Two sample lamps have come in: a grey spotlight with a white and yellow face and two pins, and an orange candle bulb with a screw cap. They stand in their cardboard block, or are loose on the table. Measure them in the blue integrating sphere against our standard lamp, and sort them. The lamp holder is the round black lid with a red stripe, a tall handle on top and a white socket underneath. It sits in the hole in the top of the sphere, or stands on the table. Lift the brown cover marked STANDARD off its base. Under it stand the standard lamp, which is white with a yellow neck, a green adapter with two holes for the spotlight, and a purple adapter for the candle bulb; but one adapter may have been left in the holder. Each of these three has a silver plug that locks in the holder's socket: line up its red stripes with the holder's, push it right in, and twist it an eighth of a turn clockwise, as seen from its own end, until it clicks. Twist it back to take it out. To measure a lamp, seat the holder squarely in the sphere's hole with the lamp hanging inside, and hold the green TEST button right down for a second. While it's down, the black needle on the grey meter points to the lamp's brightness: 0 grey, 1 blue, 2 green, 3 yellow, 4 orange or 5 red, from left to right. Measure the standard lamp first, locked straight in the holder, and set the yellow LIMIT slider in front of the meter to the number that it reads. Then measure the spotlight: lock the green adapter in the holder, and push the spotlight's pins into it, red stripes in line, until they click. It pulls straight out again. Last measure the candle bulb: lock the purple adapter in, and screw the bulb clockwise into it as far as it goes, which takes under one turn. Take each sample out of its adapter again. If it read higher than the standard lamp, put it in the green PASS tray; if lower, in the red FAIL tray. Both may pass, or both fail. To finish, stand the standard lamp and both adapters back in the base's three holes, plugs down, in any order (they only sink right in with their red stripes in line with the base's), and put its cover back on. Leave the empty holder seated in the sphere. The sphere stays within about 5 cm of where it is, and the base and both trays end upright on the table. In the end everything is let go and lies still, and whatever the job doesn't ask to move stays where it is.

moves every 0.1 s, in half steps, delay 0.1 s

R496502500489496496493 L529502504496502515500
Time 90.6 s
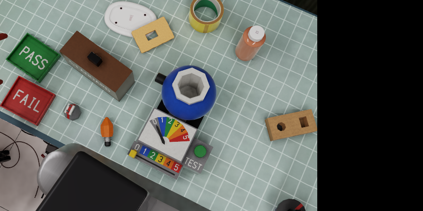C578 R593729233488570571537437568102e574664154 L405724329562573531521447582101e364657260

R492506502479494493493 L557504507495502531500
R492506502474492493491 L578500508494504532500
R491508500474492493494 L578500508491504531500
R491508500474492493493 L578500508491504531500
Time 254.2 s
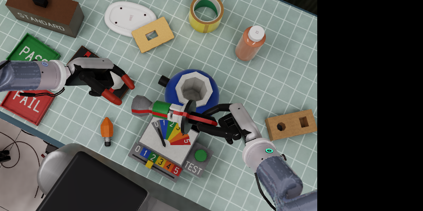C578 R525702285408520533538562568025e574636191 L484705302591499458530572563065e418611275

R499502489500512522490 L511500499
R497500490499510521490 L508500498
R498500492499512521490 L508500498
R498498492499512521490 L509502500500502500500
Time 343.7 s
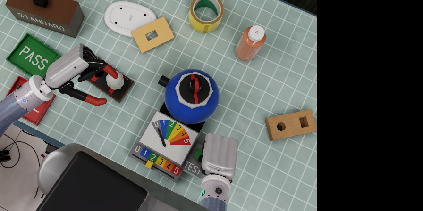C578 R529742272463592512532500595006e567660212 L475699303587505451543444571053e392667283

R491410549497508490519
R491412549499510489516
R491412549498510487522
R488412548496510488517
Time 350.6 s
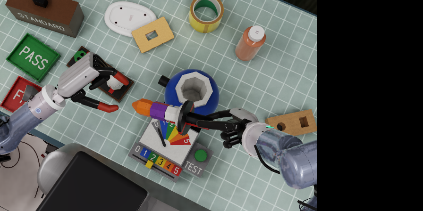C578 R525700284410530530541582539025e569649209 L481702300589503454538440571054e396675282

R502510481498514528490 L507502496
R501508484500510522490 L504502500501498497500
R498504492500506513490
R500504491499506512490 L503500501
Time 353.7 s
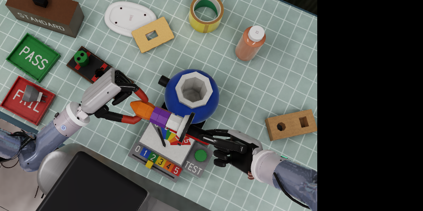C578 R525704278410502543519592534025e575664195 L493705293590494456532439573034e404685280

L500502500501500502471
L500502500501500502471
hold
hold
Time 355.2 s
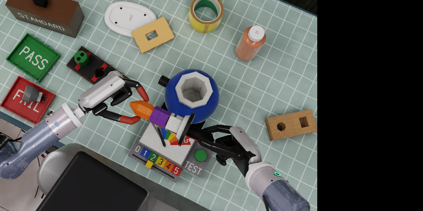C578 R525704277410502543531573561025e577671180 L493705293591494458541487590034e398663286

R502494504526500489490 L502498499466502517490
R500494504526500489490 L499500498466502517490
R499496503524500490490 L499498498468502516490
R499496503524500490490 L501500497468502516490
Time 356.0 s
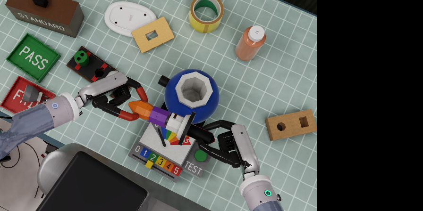C578 R525703277410502543540543581025e572683168 L492706293592494460539539584034e400633284

R499496503524500490490 L503498496470504517490
R498496501524500490490 L503498496468504516490
R498496501526500489490 L500498496468504516490
R498496501527500491490 L500498496470506517490
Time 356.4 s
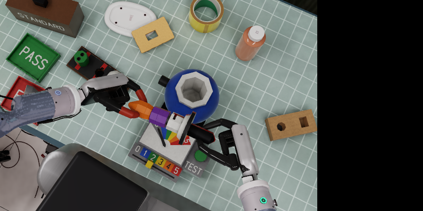C578 R525703277410503543542525587025e567690162 L492706293592494461533562571034e400622279

R498496501525500492490 L500500496470506517490
R498496501523502493490 L502498495468504516490
R500494500525500492490 L502498495466504517490
R500494500524500490490e489504483 L502500495465504515490
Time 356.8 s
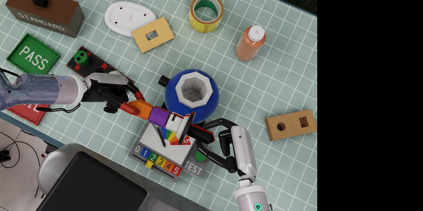C578 R525704277410503543543506590025e561695157 L492706293592496461526580554034e396623278

R500494500525500492490 L502500495465502515490
R498496501526500489490 L501500493463502516490e529514519
R500496500524500490490 L503500492465502515490
R499496498524500490490 L501502493463502516490
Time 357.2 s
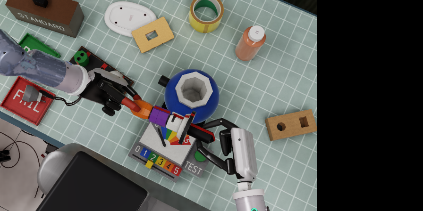C578 R525703277410502543543487590025e560696154 L492705294592497461517593532034e398627281

R497496499524498490490 L501502493463504516490
R497496499515498495490 L501502493478502511490
R497496499 L501504493493502504490
R496496500 L501502493
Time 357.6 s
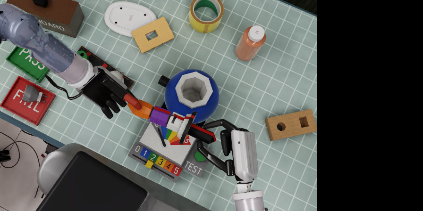C578 R525703277410502543541474587025e560696155 L492705293592498461509599514034e405631285

R496496500 L501502493
R496496500 L499502494
R496496500 L499502494
R496496500 L501502493
R498496501 L502500495
R498496501 L500500496
R498496501 L495500498
R497496499 L489500501
L489502501
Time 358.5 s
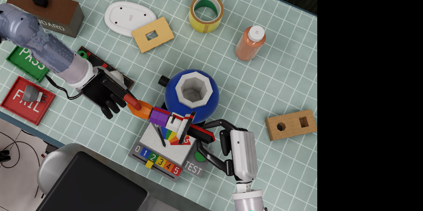C578 R525703277410502543541473587025e560696155 L491705293592497460509599514034e404631285

L488502504
L484504508
L484504508
L485504510501498502490
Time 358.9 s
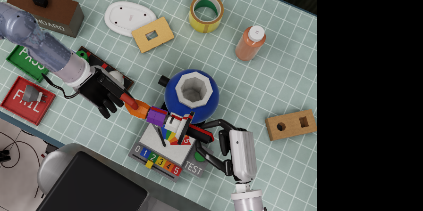C578 R525703277410502543541473587025e560696155 L490705293592496460510599513034e403632285

L485504510
L487502509
L485502510
L486502512
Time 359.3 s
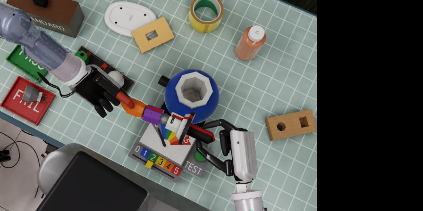C578 R525703277410502543541473587025e560696155 L488706294592497460509599513034e403632285

L488500512
R500504500 L496498511
R500504500 L500498509
R498504501 L502498508
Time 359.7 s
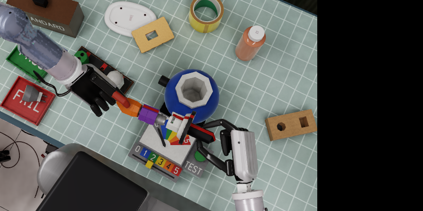C578 R525702277410501543541473587025e560696155 L486706294592497460508599513034e402632285

L502498508
L502498508
L502498508
L501498506
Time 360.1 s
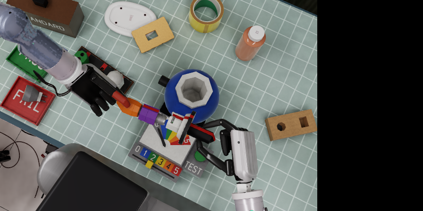C578 R525703277410502543541473587025e560696155 L486706295592497460509599513034e402632285

L500498504
hold
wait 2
L484502512511508499490
L469506522520516499490
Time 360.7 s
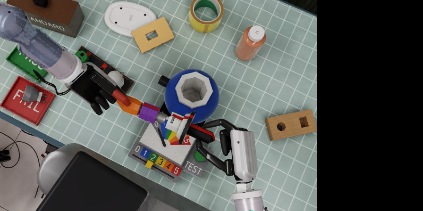C578 R525703277410502543541473587025e561695156 L485706296591498458510598516034e401632284

R500502509494494487490 L473510527524520499490
R501504520487488473490 L485508519527524500490
R502498526484486468490 L491508518527526500490
R501498524484486468490 L491508518526526498490
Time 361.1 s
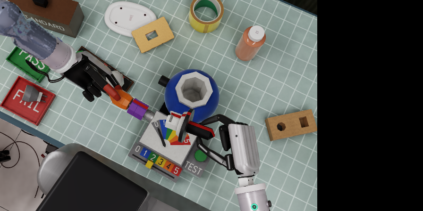C578 R525704280409518536531475592025e567688161 L480708301582508443514593533034e401632284

R501500524484486468490 L491508518526524498490
R502500526484486468490 L492508515526524498490
R502500526484486468490 L490508516526526498490
R501502524482486469490 L489508519527526500490
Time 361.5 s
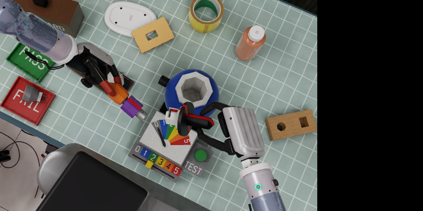C578 R525704285412539525518480596025e575675171 L478710304572517433522586545034e401632284

R502502526483486466490 L489510519527524500490
R503500528485486465490 L491508518526526498490
R501500529485488465490 L490508516526526498490
R501498529488490466490 L491510518526524498490
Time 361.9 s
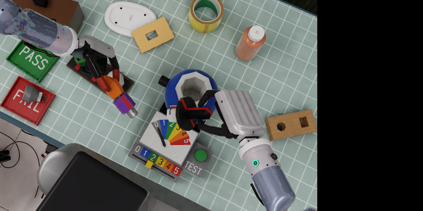C578 R525705290422562510505489599025e577653186 L475712308558531425532576557034e400632284

R500500531491494464490 L489510514526526498490
R503500532492496462490 L490508516526526498490
R500502531492496462490e454434561 L490508516526524498490
R501500533495498462490e451440560 L490508516526524498490
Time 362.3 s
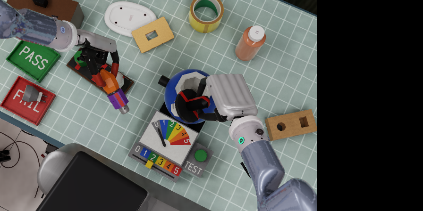C578 R524706297442581501498498600025e570637201 L473714312542548423546562564034e397633283

R503500534499498458490 L490508516527526500490
R501500533500500460490 L490508516528526497490
R500502531501502462490 L490508516528526497490
R501502533503502461490 L490508516526524498490
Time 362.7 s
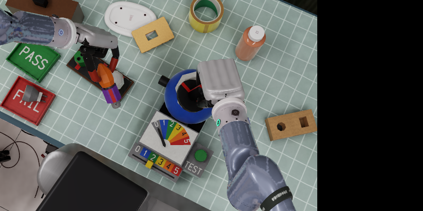C578 R524706303467595500497499600025e561631212 L470716316528563428559549565034e394634282

R501504533503502461490 L492508515526524498490
R499504534503504461490 L492508515526526498490
R499532525501502470490 L493510512524524499490
R500558518501502479490 L495508512521520498490
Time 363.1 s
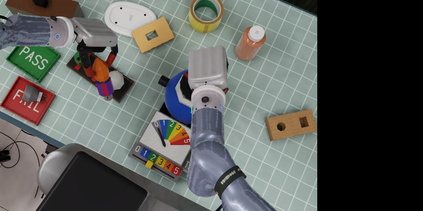C578 R523709310492600502498498600025e552633222 L468717320516576437570536561034e390636281

R504558509500502487490 L495506507515516499490
R501550506501500493490 L495506507517518498490
R502552504 L493510512523524497490
R505546497 L491510513525526497490
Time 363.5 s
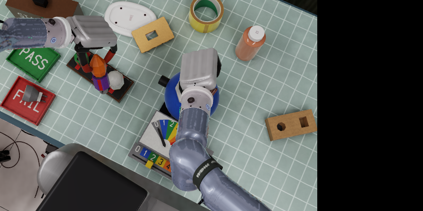C578 R523720311498600502499498600025e549640228 L466719323508584447578528556034e387639280

R506532499 L493510512523524497490
R505512502 L493508512523524497490
R504504500 L493510512525526497490
R504500500 L493510512525524497490
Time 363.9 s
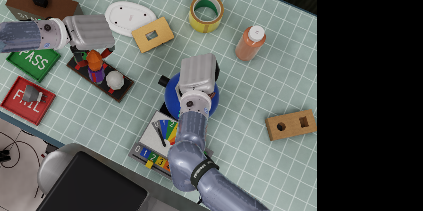C578 R523725311498600502499498600025e549644229 L463720327500593464588517544034e382647278

R504500500 L495510512523524497490
R503500501 L493510512523526497490
R503498501 L492510511523524497490
L492516511522522496490
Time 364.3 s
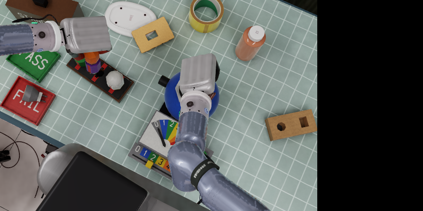C578 R524725311498600502499498600025e549644229 L461723331495599487596509527034e378659275

L493520512523524497490
L495544507514518497490
L499562503507512496490
L499564498505508497490
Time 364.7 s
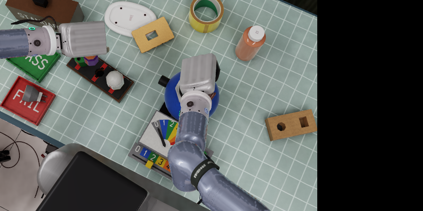C578 R524725311498600502499498600025e549644229 L459731334494600502599505513034e378670273

L503552496
L504542496
L503536496
L503532496
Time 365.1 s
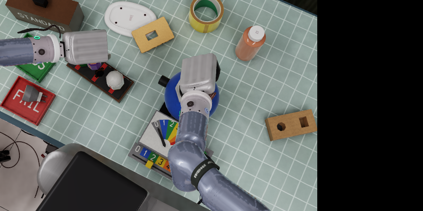C578 R524725311498600502499498600025e549644229 L459739334496600504599504512034e380677271

L502526495
L502522495
L503518496
L503518496
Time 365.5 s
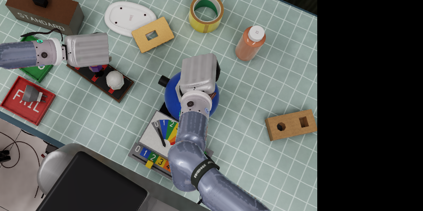C578 R524725311498600502499498600025e549644229 L459743334495600504599504513034e381680270

L503516496
L502516495
L504512496
L504506496
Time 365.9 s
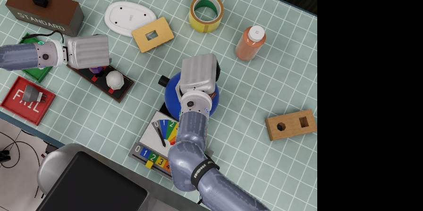C578 R524725311498600502499498600025e549644229 L459746334495600503599504513034e382682270

L503502496
L503502496
L503502496
L503502496
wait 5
L499504498500494496490
L497510499502488490490
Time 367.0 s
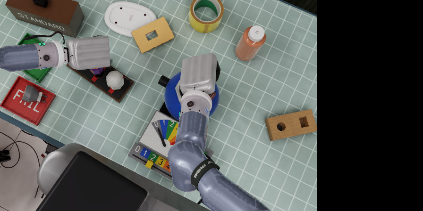C578 R524725311498600502499498600025e549644229 L459747334496600503599503513034e382683269

L496512500504486489490
L498510501501492493490
L501510502
L501510502
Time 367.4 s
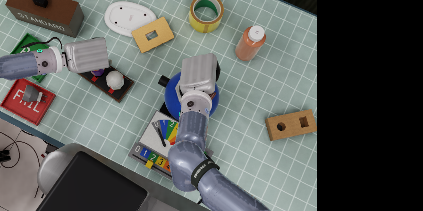C578 R524725311498600502499498600025e549644229 L458750334501600504598499519034e381687265

L501510502
L501510502
L501510502
L501510502
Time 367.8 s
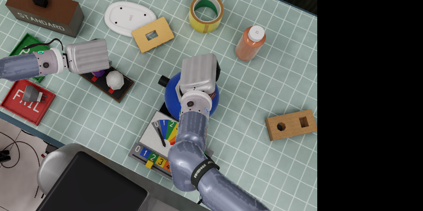C578 R524725311498600502499498600025e549644229 L458752334501600504598499519034e382689265

L501510502
L501510502
L501506502
hold
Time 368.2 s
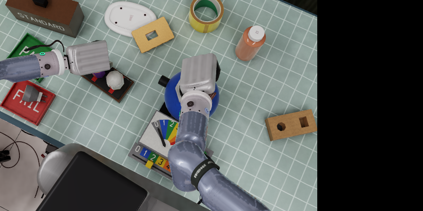C578 R524725311498600502499498600025e549644229 L459754334501600504598498519034e383690265

hold
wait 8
R500500500500500500532
R500500500500500500532
R500500500500500500522
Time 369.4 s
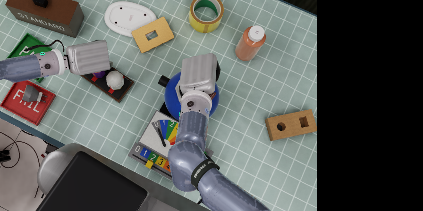C578 R524725311498600502499498600043e549644229 L459754334501600504598498519034e383690265

R500502500500500500506
hold
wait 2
R500474500 L500498500500484500490
R500446500 L500498500500470500490
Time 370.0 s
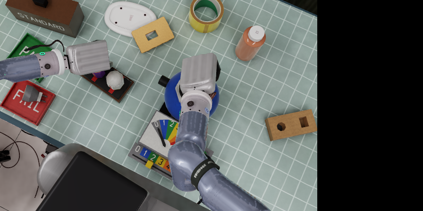C578 R524724311498600502499498600046e549643229 L459754334501600503598498522034e383689265

R502428499500500500506 L498500501504468503490
R503430492500500500506 L496500502504468503490
R522454471501500502512 L496500502506472504490
R538476455501500502511 L495498503508478507490
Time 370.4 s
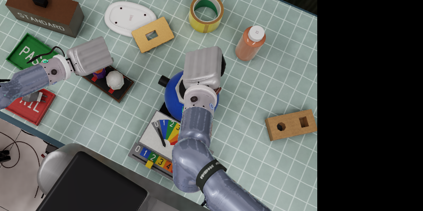C578 R526711308498600503499497600052e551634224 L460754334502600502588497547034e379680268

R548490449500500500507 L488500504505480506490
R545488451500500500512 L488502504501476502490
R546490448500500500511 L496502500500476500490
R545492451500500500507 L496500500500476500490
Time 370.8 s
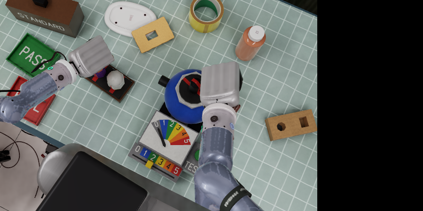C578 R535709298498600502499498600062e558629214 L459754334500600504580498560034e385667279

R542494455500500500512 L496500500501478502490
R534494461500500500512 L496500502501482502490
R530494465500500500508 L496502502500486500490
R522494473500498500505 L496502500500488500490
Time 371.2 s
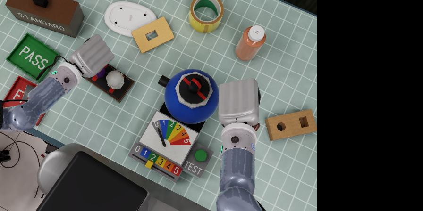C578 R543708289498600502500498600070e563626205 L459754335499600504571498570034e390666282

R518496478 L496500500500490500490
R513498485 L496500500500492500490
R505500493 L497502499501482502490
L498502501501470502490
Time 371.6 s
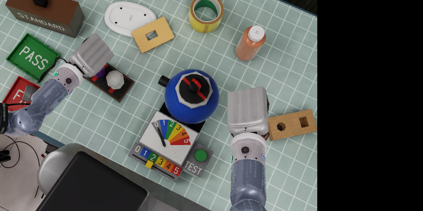C578 R546707286499600502499498600070e565625201 L459754335499600504564498576034e393668283

L500500500500464500490
L498500501500464500490
L498500501500464500490
L498500501500464500490
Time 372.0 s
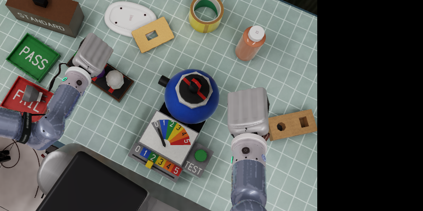C578 R545707286499600502499498600070e565625201 L458754335498600504546498589034e402672285

L498500501500464500490
L498500501500464500490
L498500501500464500490
L497500499500464500490
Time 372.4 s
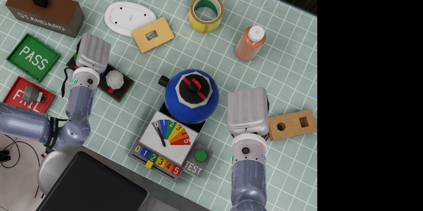C578 R545707286499600502499498600071e565625200 L458754335497600503522498598034e413677285

L497500499500464500490
L497500499500464500490
L497500499500464500490
L497500499501464502490
